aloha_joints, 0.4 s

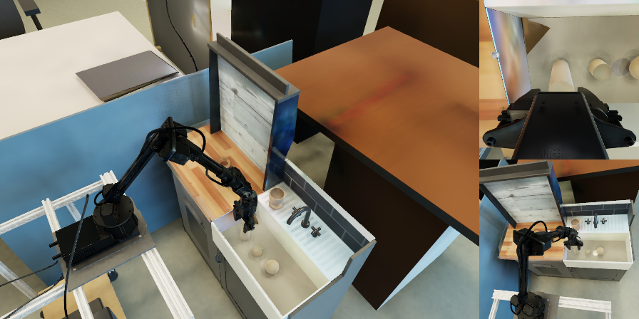R joints -21 40 13 0 37 -21, 317 -122 92, -2 0 -100, 2 -100 0, 44. Camera 11 -582 963, 37 58 -73, 85 -53 0
[-0.363, 0.699, 0.232, 0.003, 0.653, -0.373, 0.78]

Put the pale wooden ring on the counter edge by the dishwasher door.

[-0.236, 0.541, 0.234, 0.011, 0.787, -0.266, 0.78]
